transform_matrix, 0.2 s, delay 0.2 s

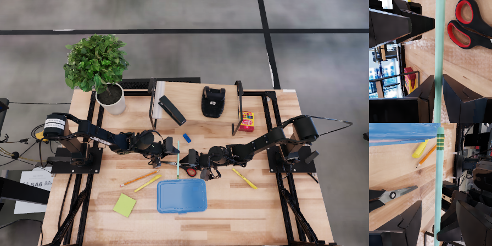R -38 3 105, 2 89 -45, 0 45 89, 32. L 15 37 96, -1 -88 -47, -1 47 -88, 6. Camera -291 14 1051, 42 -1 -91, -1 -100 1
right matrix: -1.000 0.004 0.015 -0.038 0.016 0.451 0.892 0.003 -0.003 0.893 -0.451 0.105; gripper: 0.032
left matrix: -1.000 -0.005 -0.006 0.015 0.003 0.468 -0.884 0.037 0.008 -0.884 -0.468 0.096; gripper: 0.006

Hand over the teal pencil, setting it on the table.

right matrix: -1.000 0.013 0.011 -0.039 0.015 0.451 0.893 0.009 0.007 0.893 -0.451 0.102
left matrix: -1.000 -0.005 -0.008 0.015 0.005 0.467 -0.884 0.037 0.008 -0.884 -0.467 0.096; gripper: 0.000
